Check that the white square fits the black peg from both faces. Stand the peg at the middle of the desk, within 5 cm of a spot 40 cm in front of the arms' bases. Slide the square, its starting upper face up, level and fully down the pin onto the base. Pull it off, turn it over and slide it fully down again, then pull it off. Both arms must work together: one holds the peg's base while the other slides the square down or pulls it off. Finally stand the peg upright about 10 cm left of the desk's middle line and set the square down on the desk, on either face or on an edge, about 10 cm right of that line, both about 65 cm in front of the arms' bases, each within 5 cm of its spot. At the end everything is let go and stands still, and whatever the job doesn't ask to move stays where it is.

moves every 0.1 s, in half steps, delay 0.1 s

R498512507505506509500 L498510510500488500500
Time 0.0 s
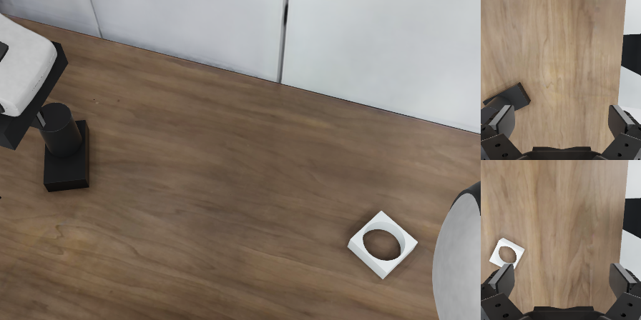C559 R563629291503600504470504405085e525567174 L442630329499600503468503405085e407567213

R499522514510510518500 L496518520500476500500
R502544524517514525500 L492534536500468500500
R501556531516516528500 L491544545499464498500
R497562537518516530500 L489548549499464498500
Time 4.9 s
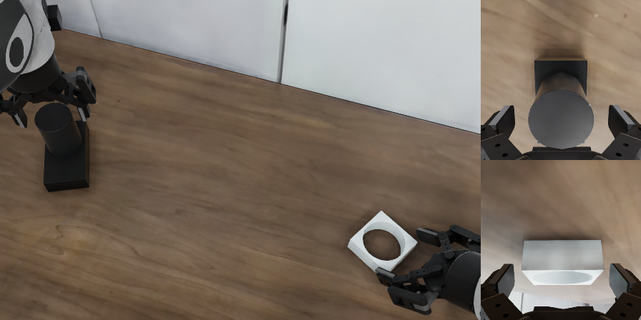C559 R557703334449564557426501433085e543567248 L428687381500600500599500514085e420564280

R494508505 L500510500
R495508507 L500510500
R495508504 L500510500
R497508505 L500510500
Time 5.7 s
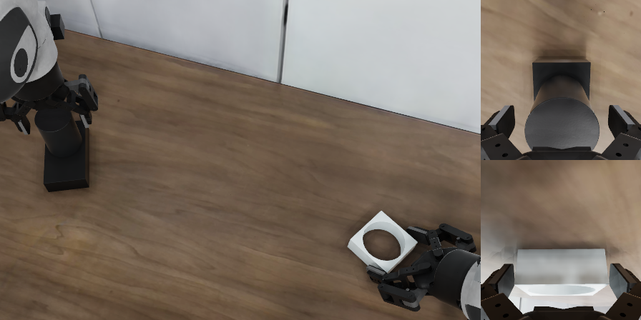C559 R555706336449564557426501433085e542569251 L428691381500600500599500514085e420565283

R501500502500500500460 L500500500500500500460
R500500500500500500460 L500500500500500500460
R500500500500500500460 L500500500500500500460
R500500500500500500460 L500500500500500500460
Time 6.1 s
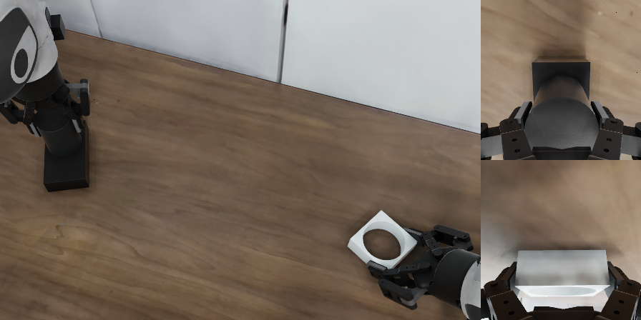C559 R555706336449564557426501433070e542569252 L428692381500600500599500514053e420565283

R500500500500500500460 L500500500500500500460
R500478500500498500490 L500492500500504500460
R500454500 L502482499500506500490
R500428497500490500490 L512480492500514500490
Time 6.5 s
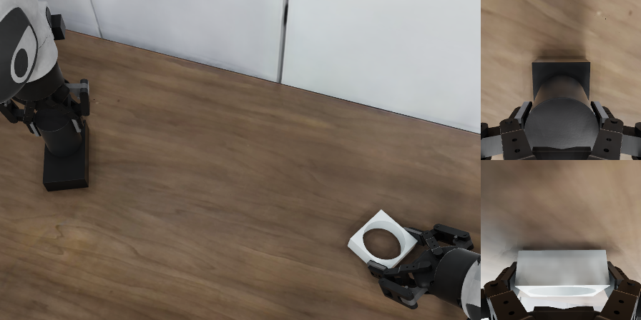C559 R555704336448564557427501432070e542568250 L428691381500600500599500512053e420565282

R499424493499480498490 L523482483500522500490
R499428493497476500490 L530490480500524500490
R502454499498486501490 L517494486500516500490
R502454496498494501490 L518494487500516500490
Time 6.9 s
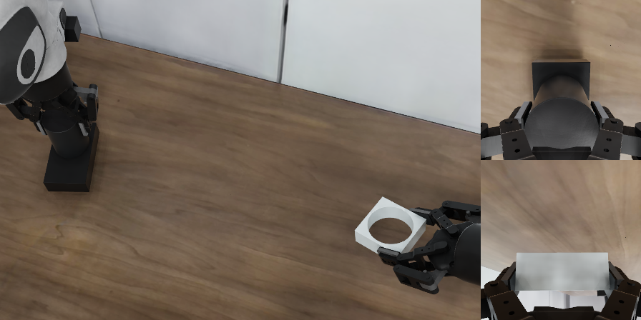C559 R555689336442564550436501423070e544563239 L432688379500600500600500497053e421563279

R496446490 L527498479500522500490
R495420491500496500490 L540498470500524500490
R501448492 L524496482500514500490
R500476487 L527496479500520500490
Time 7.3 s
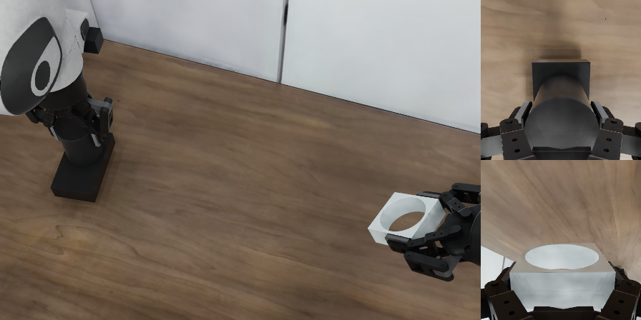C559 R555677335440564548438501422069e546560229 L439688375500600500598500482053e422562276

R497482484 L542498472500532500490
R495476485 L564498458500536500490
R497484484 L561496461502536499490
R496504483 L551498464500538497490
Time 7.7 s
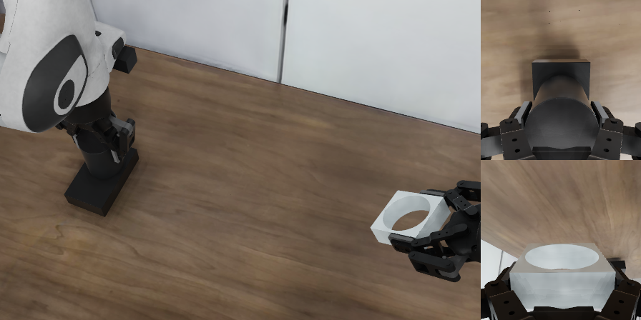C559 R554673333440564548438501421069e547559222 L448688368499600500591500459053e423561273

R494502484 L552498463500538497490
R495494485 L557498462500536500490
R496496483 L558496460500536500490
R497500484 L555498463500536500490
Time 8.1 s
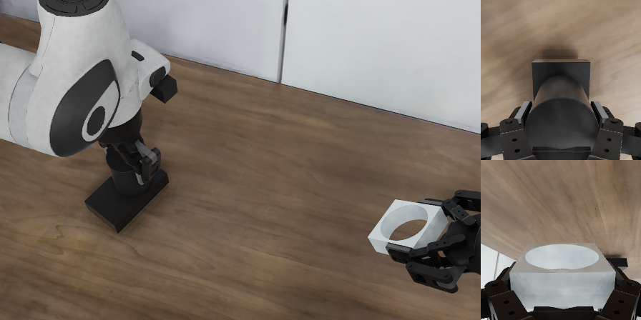C559 R553674330440564548438501421069e547559219 L460688361500600500576500435053e425560269

R495498485 L552498463500536500490
R497496484 L555498463500538497490
R496496483 L557496462500538497490
R497498484 L554496461499536498490
